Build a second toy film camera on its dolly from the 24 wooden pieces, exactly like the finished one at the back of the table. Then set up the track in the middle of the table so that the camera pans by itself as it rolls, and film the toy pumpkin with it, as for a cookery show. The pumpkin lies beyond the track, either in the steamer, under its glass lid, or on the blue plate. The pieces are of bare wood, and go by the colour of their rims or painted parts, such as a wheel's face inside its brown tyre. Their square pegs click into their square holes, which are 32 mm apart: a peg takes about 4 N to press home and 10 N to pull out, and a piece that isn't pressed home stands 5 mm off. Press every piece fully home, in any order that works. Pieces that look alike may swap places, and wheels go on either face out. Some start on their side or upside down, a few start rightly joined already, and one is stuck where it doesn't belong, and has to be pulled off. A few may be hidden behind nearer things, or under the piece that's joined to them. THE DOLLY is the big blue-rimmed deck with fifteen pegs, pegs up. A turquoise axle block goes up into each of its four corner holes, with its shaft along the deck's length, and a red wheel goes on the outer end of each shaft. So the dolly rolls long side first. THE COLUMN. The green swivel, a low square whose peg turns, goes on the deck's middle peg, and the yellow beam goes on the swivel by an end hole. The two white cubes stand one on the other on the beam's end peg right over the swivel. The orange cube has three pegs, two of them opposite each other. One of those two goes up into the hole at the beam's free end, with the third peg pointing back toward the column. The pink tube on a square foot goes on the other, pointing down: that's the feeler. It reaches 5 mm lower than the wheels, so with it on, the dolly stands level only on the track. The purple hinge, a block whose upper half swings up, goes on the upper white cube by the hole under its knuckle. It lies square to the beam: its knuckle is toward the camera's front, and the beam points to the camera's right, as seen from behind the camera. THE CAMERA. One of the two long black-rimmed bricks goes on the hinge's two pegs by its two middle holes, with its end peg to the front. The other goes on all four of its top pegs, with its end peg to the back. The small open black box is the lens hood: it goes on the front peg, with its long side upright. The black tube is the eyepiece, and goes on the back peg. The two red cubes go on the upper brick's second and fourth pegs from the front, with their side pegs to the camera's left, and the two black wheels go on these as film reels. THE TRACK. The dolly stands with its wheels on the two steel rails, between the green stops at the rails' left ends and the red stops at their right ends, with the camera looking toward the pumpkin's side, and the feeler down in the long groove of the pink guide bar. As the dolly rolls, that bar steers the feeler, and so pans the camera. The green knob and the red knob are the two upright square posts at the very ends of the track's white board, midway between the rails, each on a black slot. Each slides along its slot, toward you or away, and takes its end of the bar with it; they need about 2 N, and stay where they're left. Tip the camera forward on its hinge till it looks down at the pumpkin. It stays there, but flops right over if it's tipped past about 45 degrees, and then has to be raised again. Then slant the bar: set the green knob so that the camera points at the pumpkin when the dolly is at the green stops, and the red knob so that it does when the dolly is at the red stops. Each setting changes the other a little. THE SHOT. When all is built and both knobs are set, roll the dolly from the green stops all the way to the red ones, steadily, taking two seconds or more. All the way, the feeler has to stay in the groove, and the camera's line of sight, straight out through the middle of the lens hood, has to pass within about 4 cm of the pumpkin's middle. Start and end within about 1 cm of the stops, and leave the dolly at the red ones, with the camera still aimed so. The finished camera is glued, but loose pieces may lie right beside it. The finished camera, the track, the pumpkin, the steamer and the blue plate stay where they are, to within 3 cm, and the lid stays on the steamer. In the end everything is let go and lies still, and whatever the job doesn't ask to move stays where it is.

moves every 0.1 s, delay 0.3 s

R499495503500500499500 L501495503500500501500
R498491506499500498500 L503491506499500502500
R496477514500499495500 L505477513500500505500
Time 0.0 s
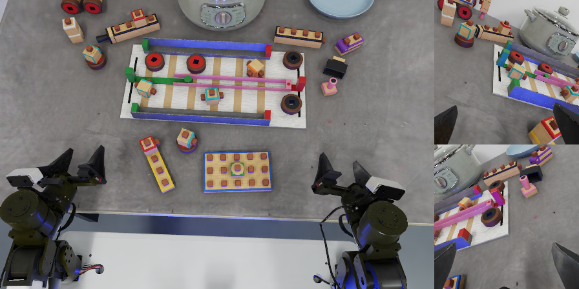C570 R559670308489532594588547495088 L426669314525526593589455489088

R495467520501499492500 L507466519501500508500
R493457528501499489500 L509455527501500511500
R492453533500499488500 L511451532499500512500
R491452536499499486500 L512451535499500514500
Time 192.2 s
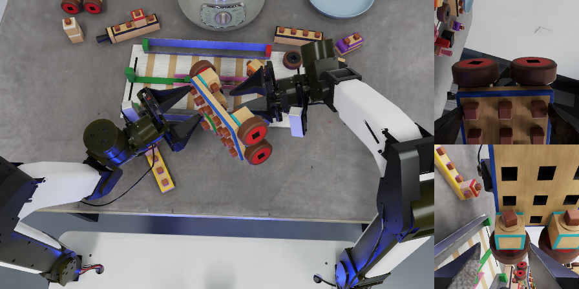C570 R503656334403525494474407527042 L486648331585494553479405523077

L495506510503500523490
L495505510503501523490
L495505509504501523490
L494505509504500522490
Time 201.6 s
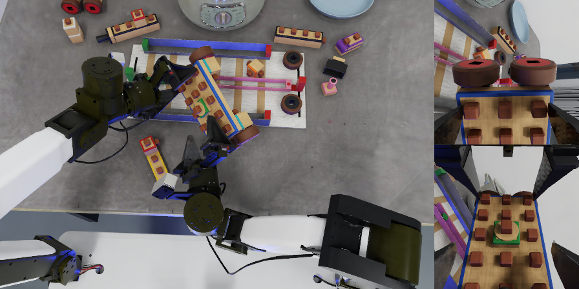C570 R488651319492503600548413507087 L482647342571543555548413505077

R497501511
R496502510
R496502510499499499500
R497502510
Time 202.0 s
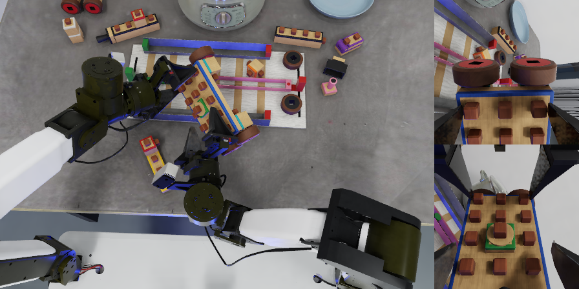C570 R489650324495503600549413505087 L482647342571543555548413505077

R496502508
R496502507
R496502507
R497502507
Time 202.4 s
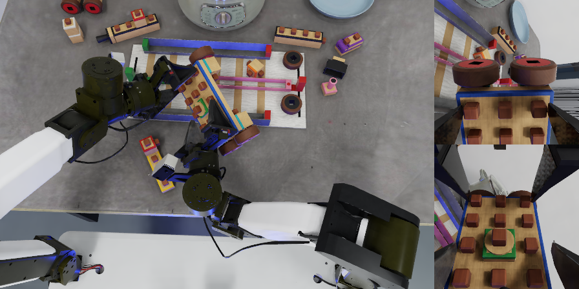C570 R489650327495504600548412506087 L482647342571543555548413505077

R497502505
R497502503
R497502502500499500460
R497502501500499500460
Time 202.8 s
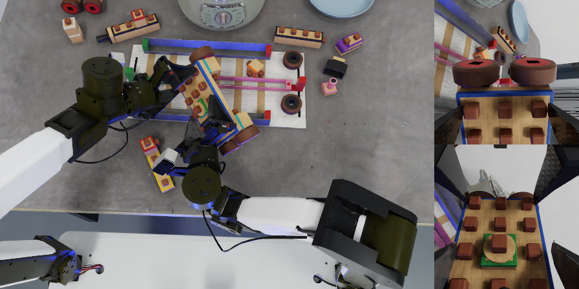C570 R488650330495504600548412506087 L482647342571543555548413505077

R498500501500500501460
R498500501500500501460
R498500501500500501460
hold
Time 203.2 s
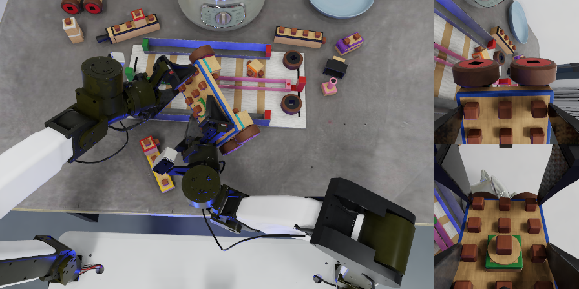C570 R488651330494504600547412506077 L482647342572542555548412505077

hold
hold
hold
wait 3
L500500499500500500514
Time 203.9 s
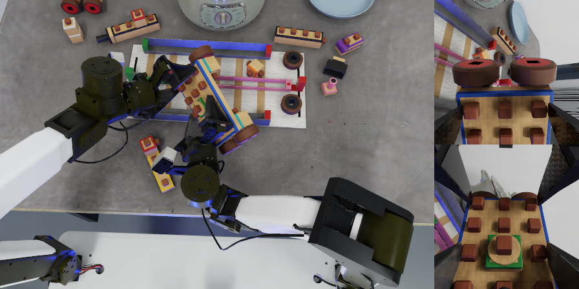C570 R488651331495504600548412506077 L481647342571542556548412505077

L500500499500500500512
L500500499500501500510
L499503501
L499503501
L498503501
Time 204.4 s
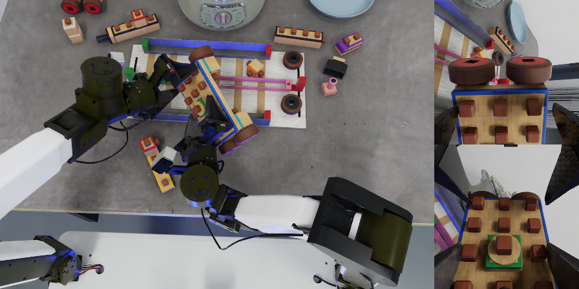C570 R488651331495504600548412506077 L482646342572542556547412505087

L498503501
L499503501
L499503501
L498503501
L497503500
L495502498
L492502497
L488500493499499502500
L485499490
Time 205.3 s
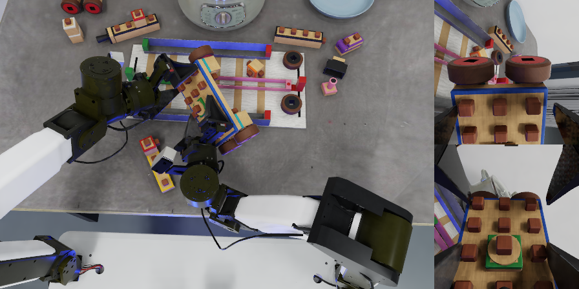C570 R488651331495504600548413506077 L482646341572541555547412505088

R500500502499501501490 L476496491499497503500
R499500504499502504490 L470496492498495504500
R496500509497503508490 L466492496498492504500
R494501512496504510490 L465491500498490504500
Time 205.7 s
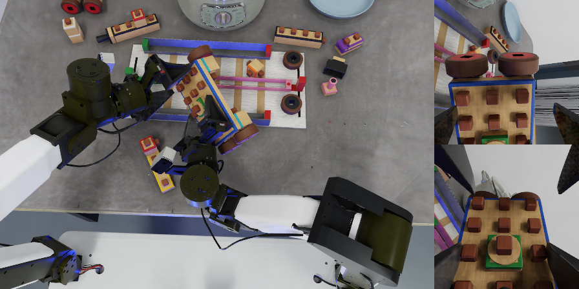C570 R487651331494504600548412507077 L478642338573540556545411504088

R495503511496504509490 L470492502498491504500
R494504512495505510490 L470491504498490504500
R493504515494506512490 L466490507498489504500
R492505517494506513490 L463487508499487504500
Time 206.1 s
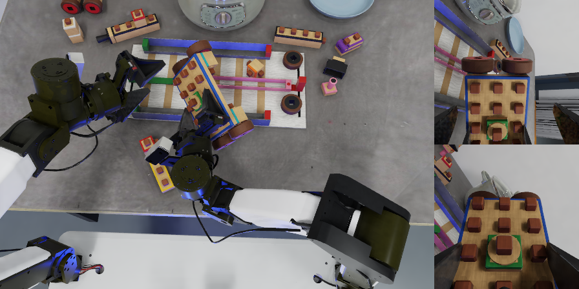C570 R485650334496507600555417508077 L467636337568540562546411508088

R492507517494506513490 L463487507499487504500
R492507517494506513490 L463487507498487504500
R491506516494506514490 L463487507498488504500
R490506519493507516490 L463487506498488504500
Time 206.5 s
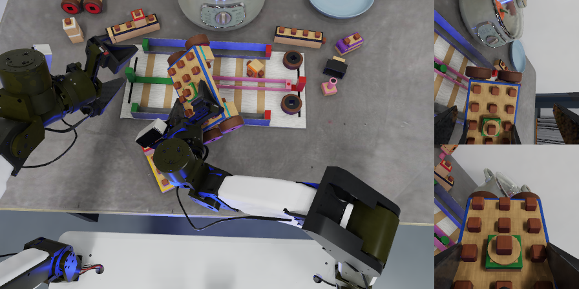C570 R482651340501513599567427509077 L456628340559541570545412513088

R488507523492508518490 L463487506498487504500
R493506515495506512490 L475495504498491503500
R493507515495506512490 L482500503497494503500
R490506520493507515490 L484502502497495502500
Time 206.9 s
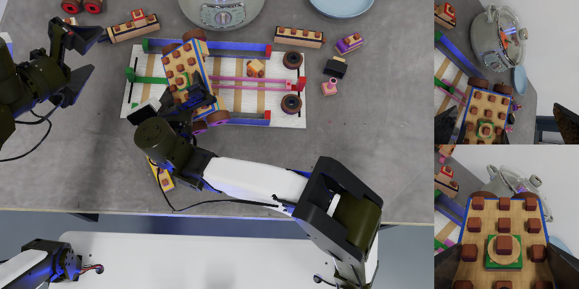C570 R477653348504522598580441510077 L443620343547541578544413520088

R488506525492508519490 L488502502498496502500
R489508525491510519490 L493504501498497502500
R488509524491510519490 L495505500498498502500
R487509523491509518490 L495506500498498502500
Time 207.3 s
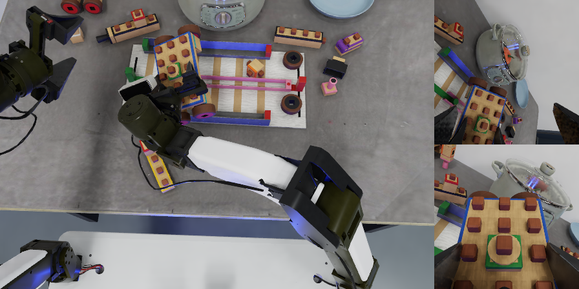C570 R473655355505531595590458508077 L437617344541542581544413523088

R489509522492509518490 L496506500498498502500
R492509520493508516490 L496506501498498502500
R496507512495506510490 L495505501498498502500
R498509509497505506490 L495506501498498502500
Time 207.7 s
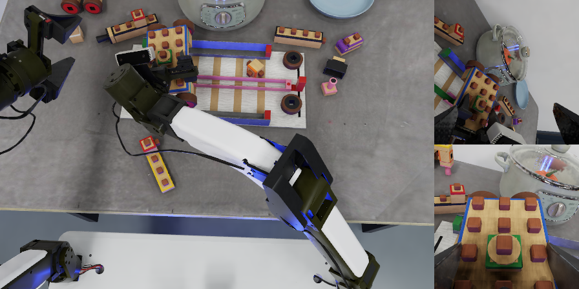C570 R467657365505543590599483502077 L437617344541542581543413523088

R497510508498505505490 L495506501498498502500
R498511508498505505490 L495506500498498502500
R501510506499504503490 L495506500498498502500
R502508503501503501490 L495506501498498502500
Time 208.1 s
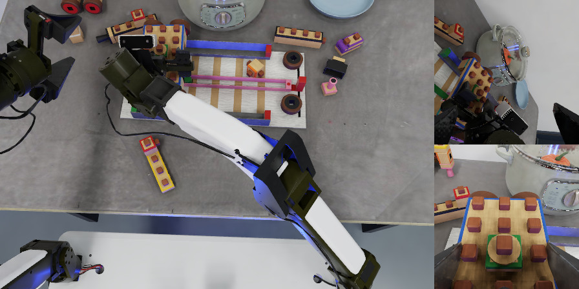C570 R464660370504549587600497497077 L437617344541542581543413523088

R502507503 L495506501498498502500
R501507503 L495506500498498502500
R502506503 L495506500498498502500
R502507502 L495506501498498502500
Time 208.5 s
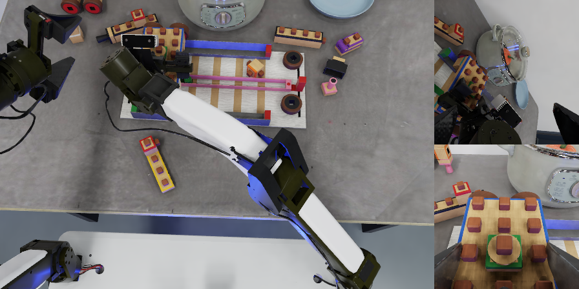C570 R463663372503552586600501496077 L437617344541542581543413523088

R503505502 L496506501498498502500
R503502502 L496506500498498502500
R503501502 L495506501498498502500
R503500502 L495506501498498502500
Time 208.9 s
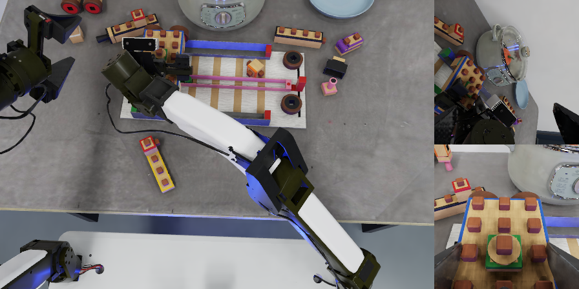C570 R463666372503552586600501496077 L437617344541542581544413523088

R503500502 L495506500498498502500
R503500502 L495506501498498502500
R503500502 L495506501498498502500
R503499502 L495506500498498502500
R503499502 L495506501498498502500
R503499502 L495506501498498502500
R503500502 L495506501498498502500
R503499502 L495506500498498502500
R503499502 L495506500498498502500
R503499502 L496505501
R503499502 L497504501
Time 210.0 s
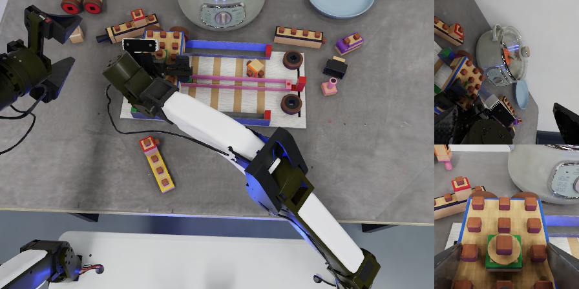C570 R463666372503551586600501496077 L437617344541542581544413524088

R503499502 L497504501
R503499502 L497504500
R502498501 L496504500
L496504500
L497504500
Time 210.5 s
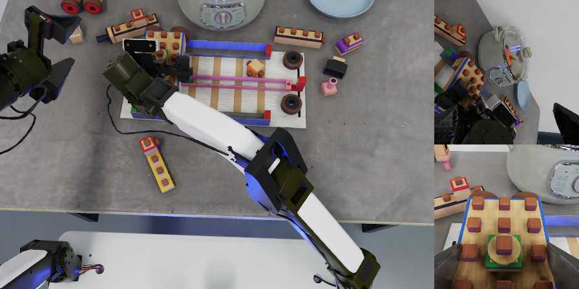C570 R463667372504551586600501495077 L437617344540543581544413524088

L497504500
L497504500
L497504500
L497504500
L497503500
L497503500
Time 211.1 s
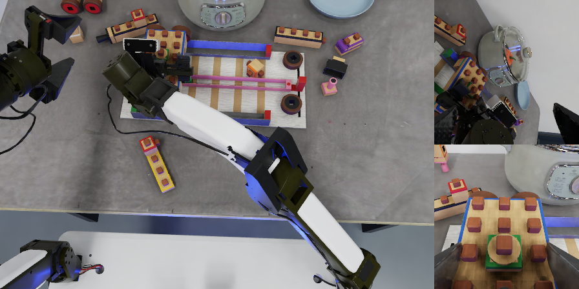C570 R463666372505550586600501494077 L437617344540543581544413524088

L498502500
L499502501
L499502501
hold
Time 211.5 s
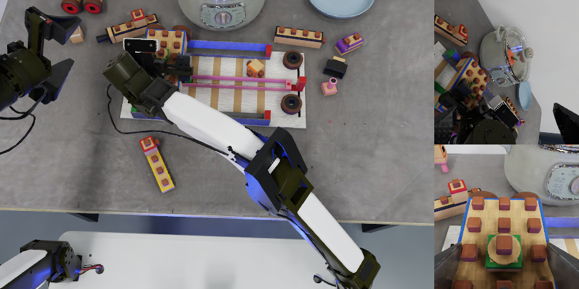C570 R464666372505550586600501494077 L436618344539544581544414525088

L499501501
L499501501
L499501500
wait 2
R499502500
R499504500499500500490
R499507499
R500510498498500500490
R500513499
R499516499
R499516499
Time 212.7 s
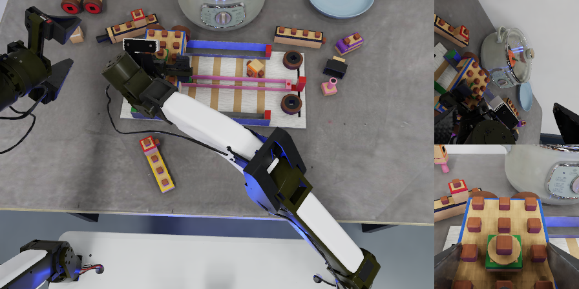C570 R463667373505550586600501493077 L436618344539544581545414525088

R500514499
R499509500
R499508500
R499509500
